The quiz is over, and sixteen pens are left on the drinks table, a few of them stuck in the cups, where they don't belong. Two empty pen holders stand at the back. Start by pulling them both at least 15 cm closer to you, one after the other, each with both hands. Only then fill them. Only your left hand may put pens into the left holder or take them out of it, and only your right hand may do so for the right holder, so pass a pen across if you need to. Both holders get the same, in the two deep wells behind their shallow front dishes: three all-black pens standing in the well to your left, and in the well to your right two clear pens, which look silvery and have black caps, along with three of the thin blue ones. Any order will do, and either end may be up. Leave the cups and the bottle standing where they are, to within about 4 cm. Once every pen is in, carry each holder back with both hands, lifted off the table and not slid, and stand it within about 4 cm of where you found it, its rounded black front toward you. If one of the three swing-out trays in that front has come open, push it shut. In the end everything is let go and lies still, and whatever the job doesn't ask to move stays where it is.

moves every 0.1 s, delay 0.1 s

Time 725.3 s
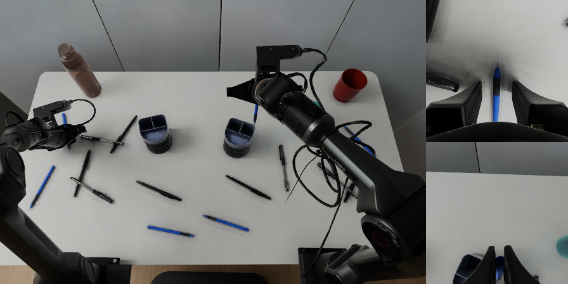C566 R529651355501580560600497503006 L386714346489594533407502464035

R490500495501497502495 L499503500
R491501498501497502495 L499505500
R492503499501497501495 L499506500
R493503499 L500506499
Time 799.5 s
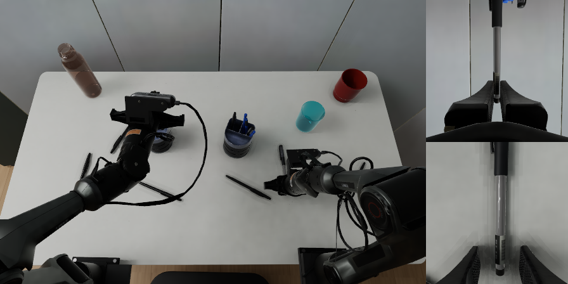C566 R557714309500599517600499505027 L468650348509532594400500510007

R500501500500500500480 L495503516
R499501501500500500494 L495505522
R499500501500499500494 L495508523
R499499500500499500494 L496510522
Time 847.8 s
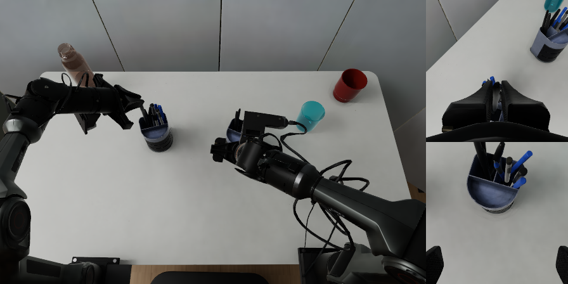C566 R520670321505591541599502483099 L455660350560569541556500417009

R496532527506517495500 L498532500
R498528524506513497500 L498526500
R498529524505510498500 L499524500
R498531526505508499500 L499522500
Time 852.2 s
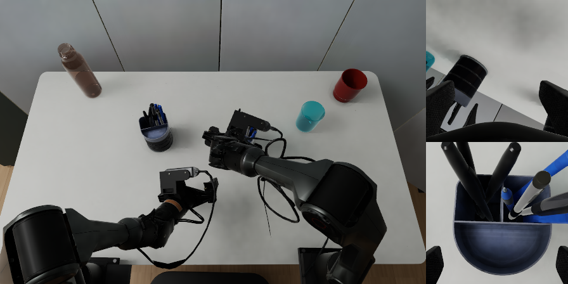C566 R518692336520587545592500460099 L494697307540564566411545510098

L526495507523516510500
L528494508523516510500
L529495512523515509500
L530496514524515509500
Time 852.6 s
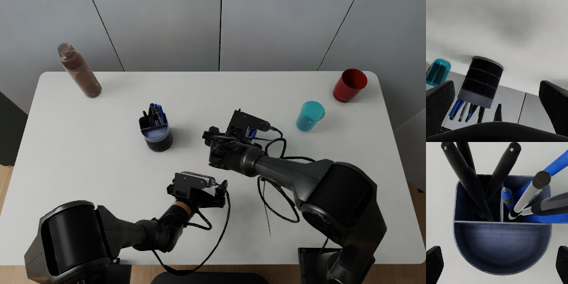C566 R518692336520587545592500460099 L501698310544554572410530533098

L533498519525514508500
L533499524525512508500
L524499517518509505500
L516501518514506503500
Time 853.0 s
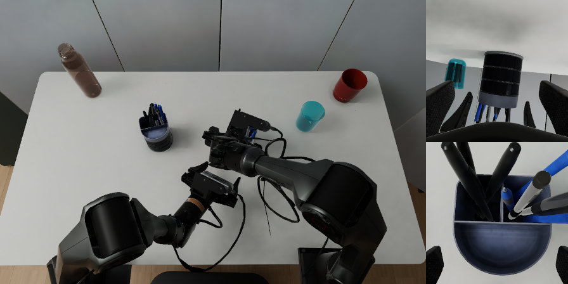C566 R518692336520587545592500460099 L511700316550541576414512550098

L512504519511504502500
L511506520510503502500
L510505517509503502500
L508502510507503501500
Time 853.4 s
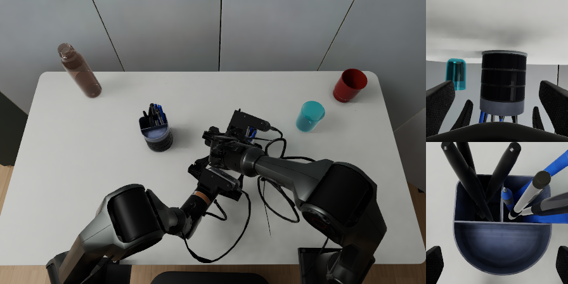C566 R518692336520587545592500460099 L514702323551535579415504553098

L506501508506503500500
L505501507505502500500
L504502507504502500500
L503502506503502500500
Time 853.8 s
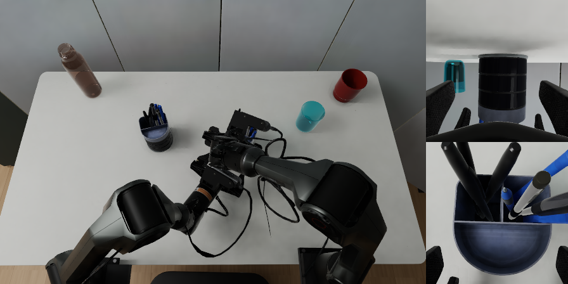C566 R518692336520587545592500460099 L515704326551532579416502554098

L503502506503502500500
L503502506504502500500
L504501505504502500500
L503500502503502500500
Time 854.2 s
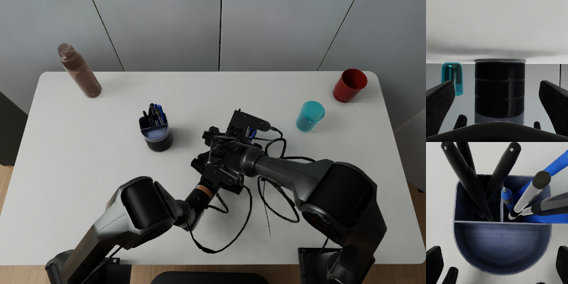C566 R518692336520587545592500460099 L515706328551532580416501554098

L503498500503502500500
L503497499503502500500
L503497499503502499500
L503497499503502499500
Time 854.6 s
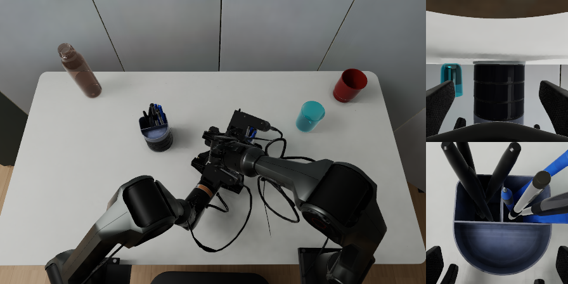C566 R518692336520587545592500460099 L515707329552532580416501554098

L502497499
L501498500
hold
hold
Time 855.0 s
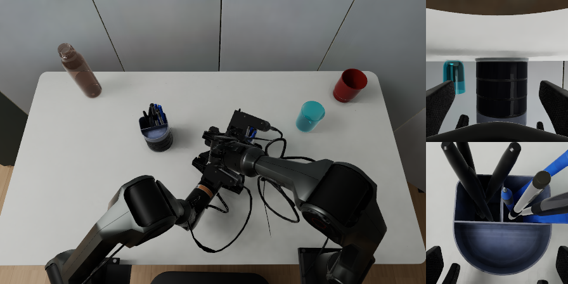C566 R518692336520587545592500460099 L516706328553529580417500555098

hold
hold
R502502505 L502503505
R505504510 L504505510500501501500
R507506516500501500500 L507506516
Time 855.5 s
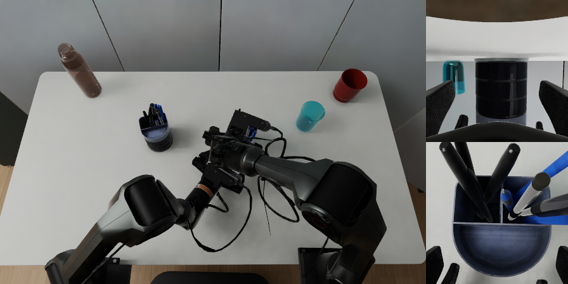C566 R519693337520587545592499460099 L516706329553529580417500555098

R507507520 L509508519499502501500
R506505521 L510507519
R505502520 L509505517
R503500516 L507503513
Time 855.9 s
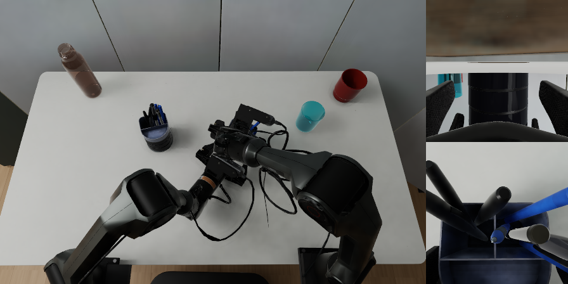C566 R522695342522587544590499457099 L519708336554529579417500556098

R500499512 L506502509
R498500507500498501495 L504502505499501501495
R497500504500498501495 L502503502499501501495
R496500502500499501492 L501503500499500500492
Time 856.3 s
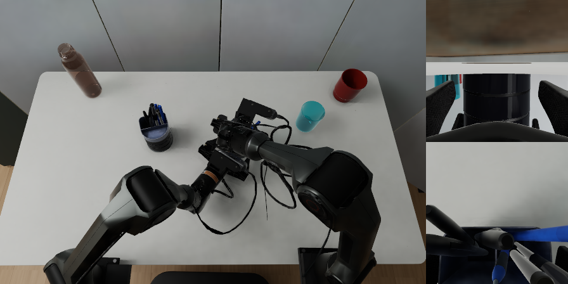C566 R524695346522587544590499457096 L521708339555529579418500557096

R496500501500499501492 L501502500499500500492
R497500501500499501492 L501501500499500500492
R497501500500499501492 L501500500499500500492
R497501500500499501492 L501501500499500500492
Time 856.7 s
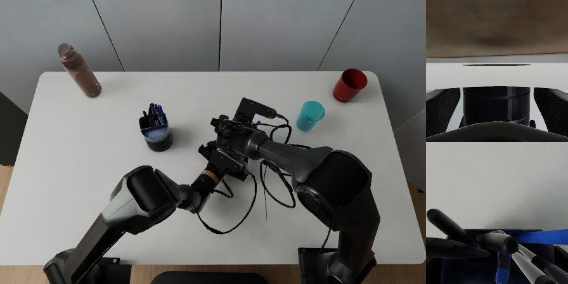C566 R523695346522587544591499458085 L521708339555529579418500557084

R498500500500499501492 L501501500499500500492
R499500500500499500492 L501500500500500500492
R499501499500499500495 L501500500500500500492
R499500499500499500495 L500500499500500500495
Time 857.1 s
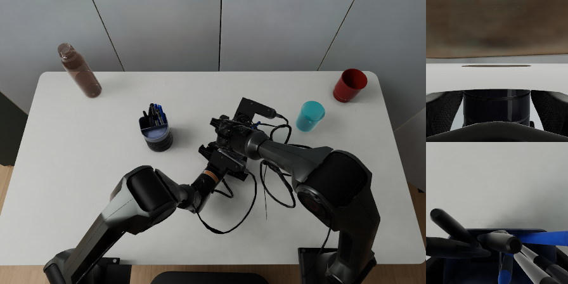C566 R523695347521587545591499458081 L521708339555529578418500557079

R499500499500499500506 L500500500500500500506
hold
hold
R501497499 L500497500
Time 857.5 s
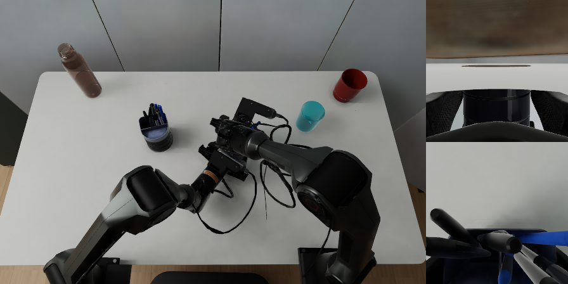C566 R523695347521587545591499458081 L521708339555529578418500557079

R501494500 L500493500
R501488500 L500487500
R500482501 L500481501
R499477511 L499477511
R499474521501499500500 L499474521502498499500
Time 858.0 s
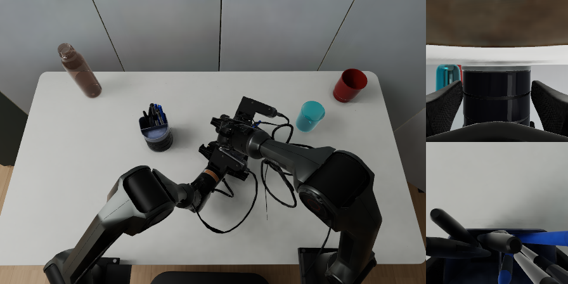C566 R523693347521587544591499459081 L521707339555532578418500557079

R498478533501498500500 L498478534502497499500
R498485540501497500500 L499485541502497500500
R498491530 L499491530
R498494530501498501500 L500494530502498500500
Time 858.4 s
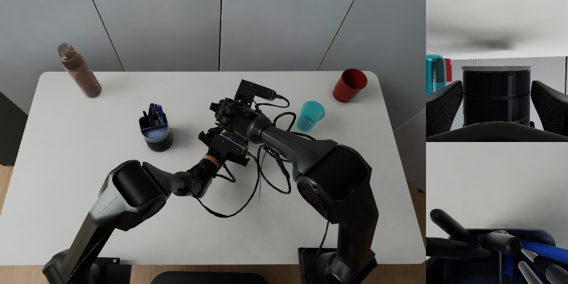C566 R523688357520587545592499462081 L520702349552531580416500555079

R499495535501498500500 L500495535502497499500
R499495530 L501495530
R498493533501498500500 L500493533502498499500
R499493537501498500500 L500492537502498499500
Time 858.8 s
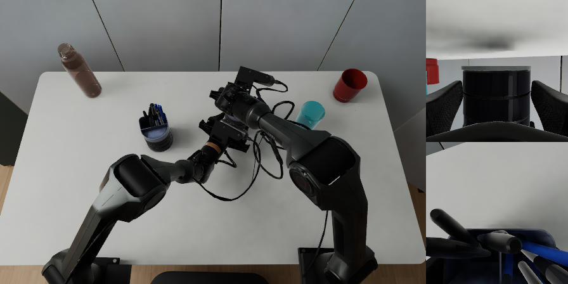C566 R522689367518587546593499464081 L520702359549531581414500552079

R499493531 L501493531
R499493533501498501500 L500493533502498500500
R500493534 L500492535
R500493529501498500500 L500492529502498500500
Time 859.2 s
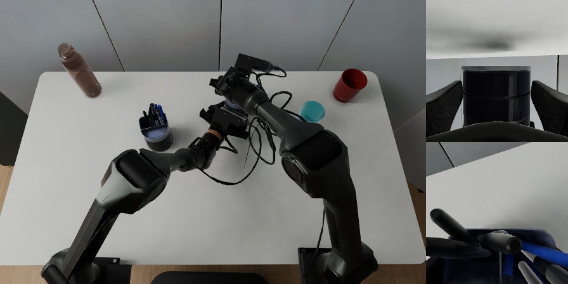C566 R522689378518587546594498467081 L521702370547531582413501549079

R499495525 L500494526
R500497523501499500500 L500496524502498499500
R500497522 L500497523
R500496514 L500496515
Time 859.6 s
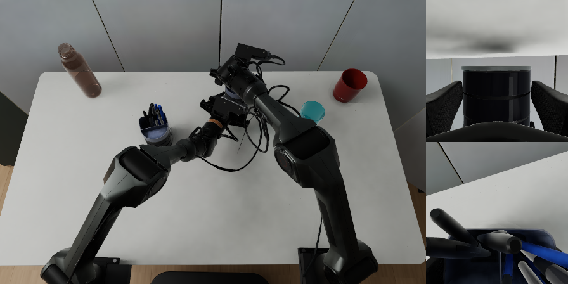C566 R522690387517587546595498469081 L521703379546531583412501548079

R500499508501499501500 L500498509
R500501506 L500500506
R499502506 L500502507
R499502506 L499502507
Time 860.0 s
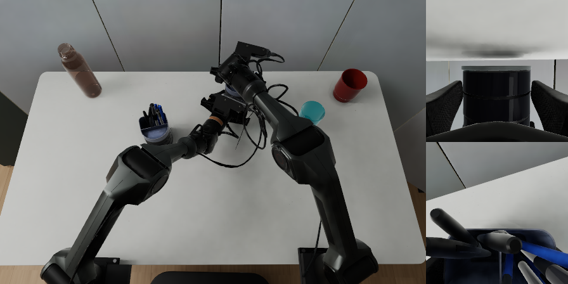C566 R522692389517587546595498469081 L521706381545532583412501548079

R498498505 L499498506
R498497504 L499497505503499500500
R499498504 L498498505503499500500
R499499504 L498499505503499500500
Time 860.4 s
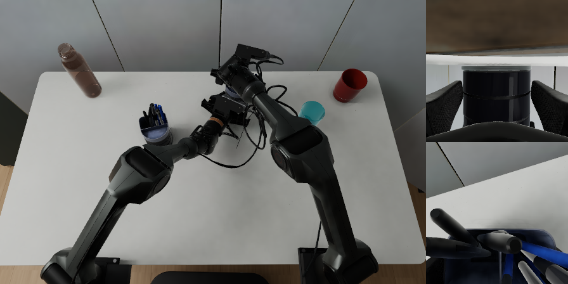C566 R523695390517587546595498469081 L521708381545532583412501547079

R498499503 L498498504503499500500
R498498502 L499498503
R499498502 L499498502
R499498501 L499497501
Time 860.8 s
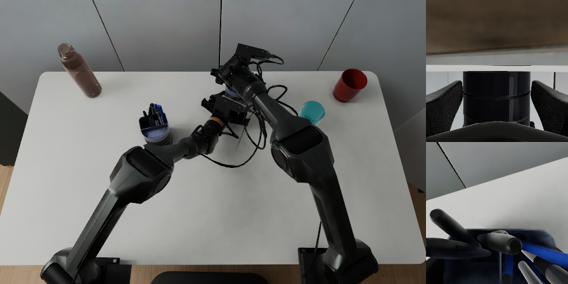C566 R522695390516587546595499469081 L521708382545531584412500547079

R499498501 L499497501
R499498501 L498497501
R499498501 L499498501
R499498501 L499498501
R499498501 L499498501
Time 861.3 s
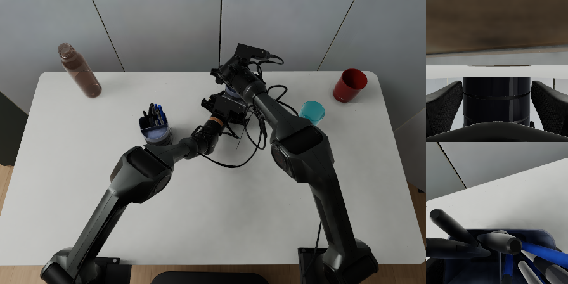C566 R522695391516587547595499470081 L521708382545531584412500547079

L500498500
L500498500
L500498500
L500498500
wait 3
R500499500500500500519 L500499500500500500520
R500499500500500500519 L500499500500500500520
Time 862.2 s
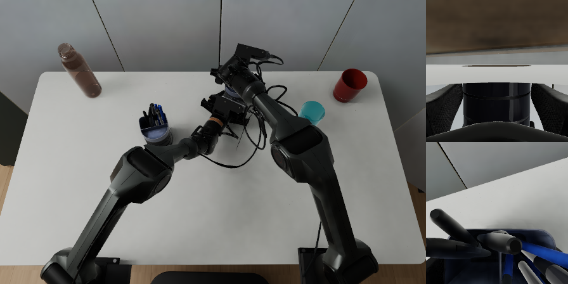C566 R522695391516587547595499469084 L521708383544530584412500547083

R500499500500500500511 L500499500500501500512
hold
hold
hold
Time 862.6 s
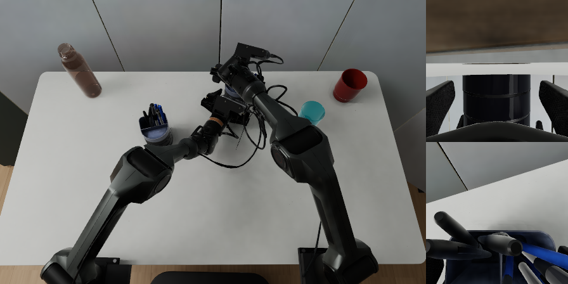C566 R522694391516587547595499469098 L521708383545529585412499547098

hold
R499499494 L498500495
R497497488 L496499489
R494495481 L494496482
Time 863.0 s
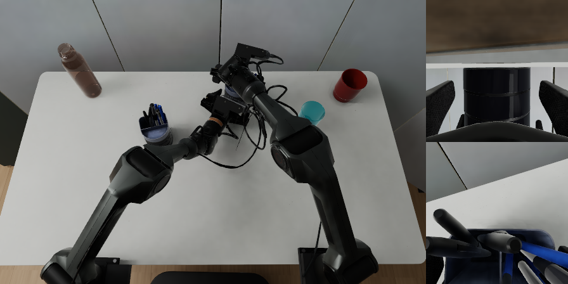C566 R522694390516587547595499470098 L520708382545530584412499547098

R491493478 L494492478
R493494485 L497487476497501499500
R497497492 L501483475493503498500
R500499498 L503478471487505498500
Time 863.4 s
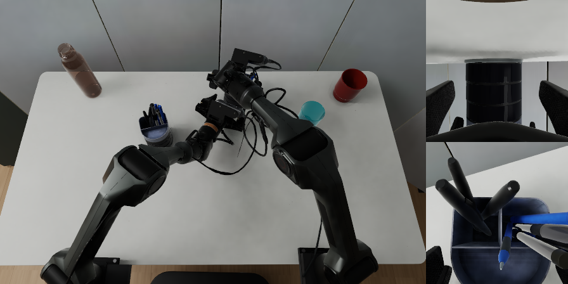C566 R520692384516587547595499470098 L516705376544532584412500547098

L502476467482506498500
L503485473485505499500
R502493498501499504500 L500486472485504500500
R503486496502498507500 L496486468484504501500
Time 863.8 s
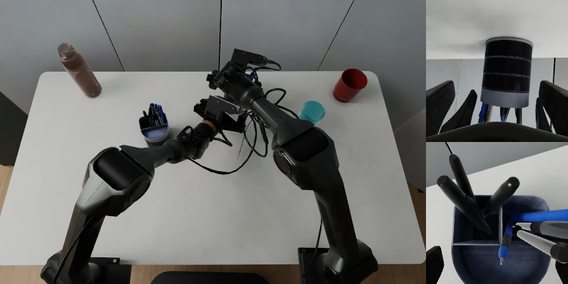C566 R520692384516587547595499470098 L517696367549543576414510550098

R502483497502498508500 L496487469484503501500
R502483494503497511500 L493485468484502501500
R503484491503495513500 L489485466484500502500
R503485489503493514500 L486485465483499502500
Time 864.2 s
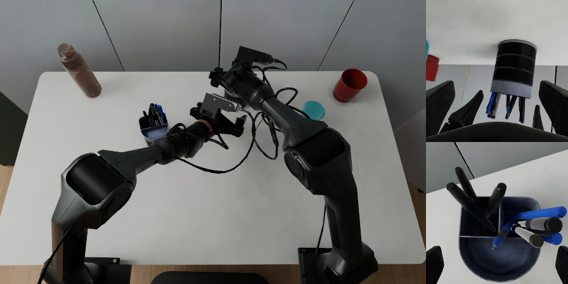C566 R520686382506586550596509473098 L514689357550555566415518550098

R501487484503492514500 L483486465484497503500
R499490479504492513500 L480487465484495503500
R497493477504492512500 L478488466484494504500
R495497471504492511500 L472490469486490505500
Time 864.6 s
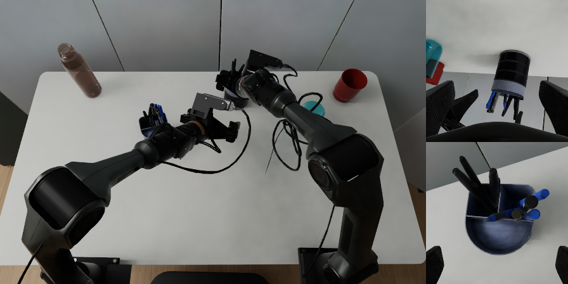C566 R521682375490584553595523482098 L508682347547567558413524543098

R494500467504492511500 L468492471487489506500
R495501469504493510500 L471495475489489506500
R494503467504493508500 L471498479490489506500
R493505465504493507500 L471500481491488506500
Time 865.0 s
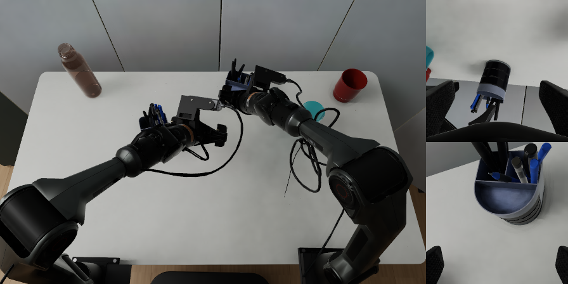C566 R520682364476580555594534491098 L498677339536576554407524529098

R494507463505493506500 L470500483492487506500
R492510461505492504500 L469502486494487507500
R492511461506493503500 L470503489495487507500
R493512461506493502500 L470505490495487507500
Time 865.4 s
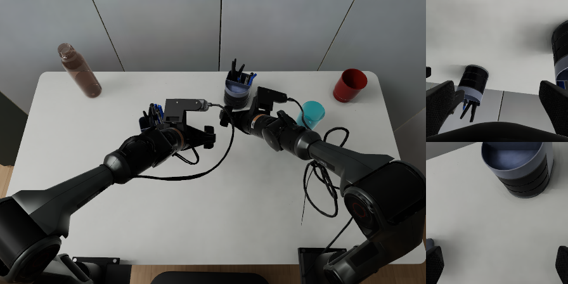C566 R519685351467576556592539500098 L488676335524582553403520513098

R495507473505496502500 L479504492497490505500
R495508474507495500500 L477506494497490505500
R495510471509494498500 L474507496498488506500
R494514466510492497500 L470509497498486507500
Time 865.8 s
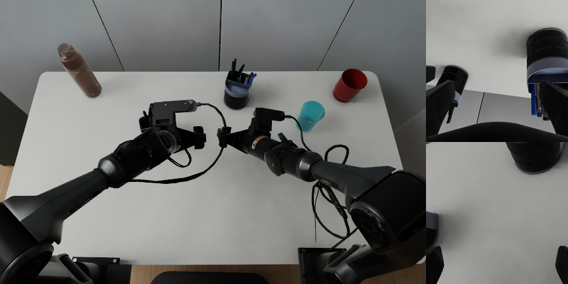C566 R517688340462573557591539510098 L480677333513584553401515500098

R491514470512492494500 L464514501498484508500
R488513477515492493500 L461518504499483509500
R490509486513494494500 L467517505499486508500
R484510493514494493500 L472526509499488508500
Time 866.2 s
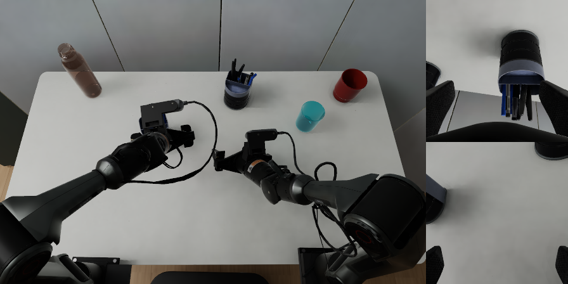C566 R512692329460567562591532525098 L470679334498584554402509484098

R475510497516494491500 L475534513499489508500
R481507500513496493500 L482528510499492506500
R476504506514497494500 L489525509499496504500
R469503509515497496500 L495522509499498502500
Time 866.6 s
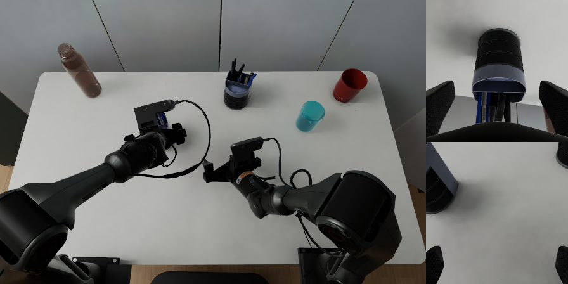C566 R505695327459561568591520536098 L463686338487584553404502473098

R466504509515497496500 L497522509
R464504509515498497500 L498517505
R463505509514499497500 L499511503
R460505509515499498500 L499507501
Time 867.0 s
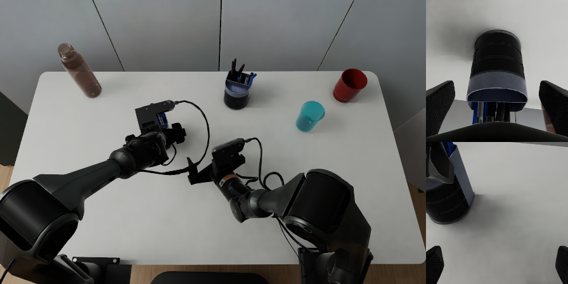C566 R493696329458551575589511543098 L462691340486584553404502472098

R473504507511500498500 L499506500
R474505507510501499500 L499506500
R469506507511502500500 L499506500
R465507507512502501500 L499505500
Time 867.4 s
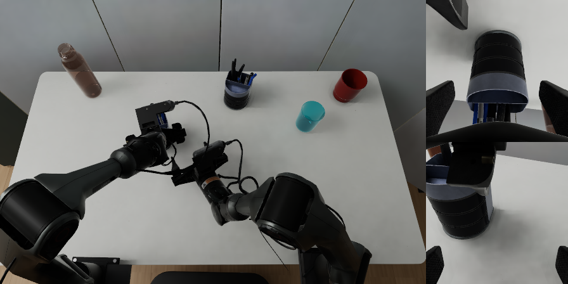C566 R482698331456541580588504546098 L462692340486584553404502472098

R477505504508501500500 L499502501
R481505504507502501500 L500501501
R482506504507502501500
R482507505507503501500
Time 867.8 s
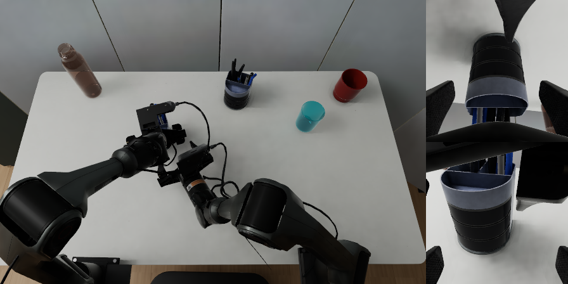C566 R472699332455533583588502547098 L462693340485584552404501472098

R484507504506502501500
R490505503504502500500
R493505504504502500500
R495505504503502500500
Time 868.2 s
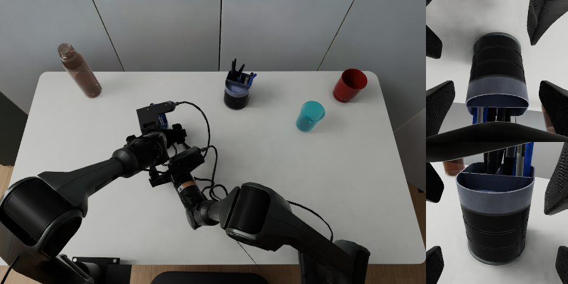C566 R466701333455528585589501547098 L462693340485584552404501472098

R495506504503502501500
R495506504503502501500
R494505504503502501500
R494505504503502501500
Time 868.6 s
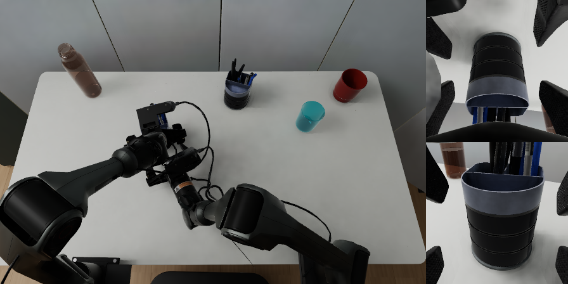C566 R464702334455525586589501546098 L462693340485584552404501472098

R497504503502502500500
R500504502
R502503502
R502503502
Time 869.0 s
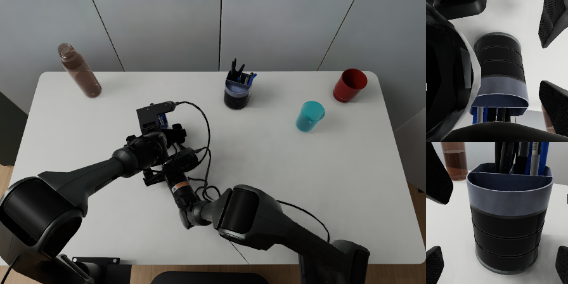C566 R462703334455523586589501546098 L462693340485584552404501472098

R503503502
R503503502
R502502501
hold
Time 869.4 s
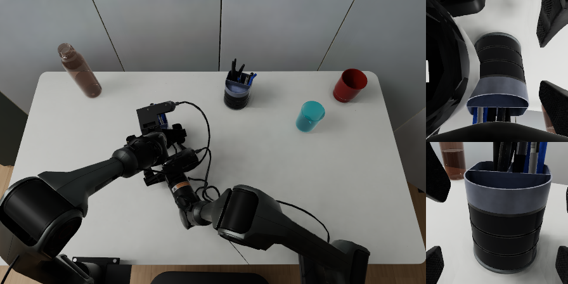C566 R462703335456523587589500545098 L462693340485584552404501472098

hold
hold
hold
R498502505 L498501505
R496504511 L496503511
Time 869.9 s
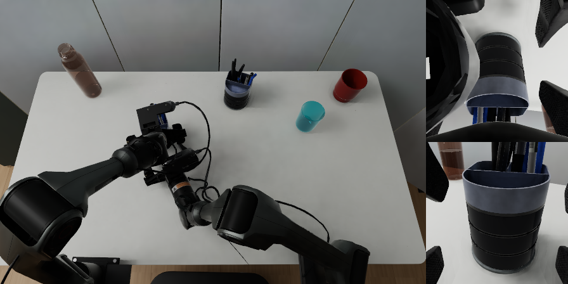C566 R462703335456523587589500545098 L462693340485584552404501471098

R494506517501501500500 L494505517500501501500
R494508522 L493507521
R494507522 L493505520
R494505520 L494502519
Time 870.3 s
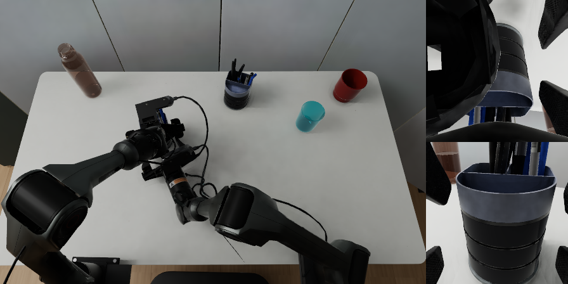C566 R460705340458521588590500543098 L460695345484584552405501470098

R495503515 L495500515
R496502511 L497500511
R497503507499498499495 L498501506499501500495
R498503504499498499495 L499501502499501499495
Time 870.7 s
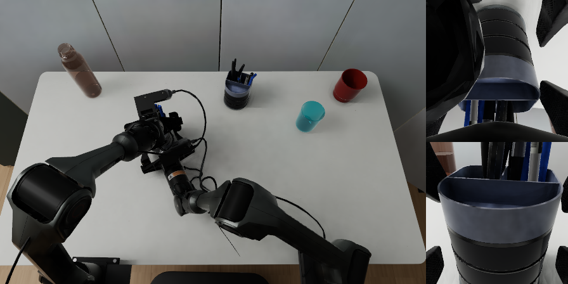C566 R459705344458521588590500543098 L458695351484583553404500471098

R499503502499498499492 L500501500499501499492
R499503501498499499492 L501501500500500499492
R499503501498499499492 L500500499500500500492
R499503501498499499492 L500500499500500500492
